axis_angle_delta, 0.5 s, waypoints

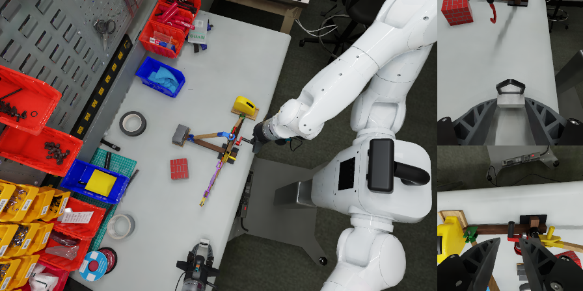R 339 -106 124, 33 -5 -94, 19 98 2, 24. L 430 320 26, 3 -66 -75, -100 -4 -1, 34. Camera 406 179 966, 6 -26 -96, -98 -22 0

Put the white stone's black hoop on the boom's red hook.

right position: 0.0 0.0 0.0; gripper: 2.4
left position: 4.4 -10.2 0.1; rotation: 0.05 -0.08 1.00 4.7; gripper: 1.6
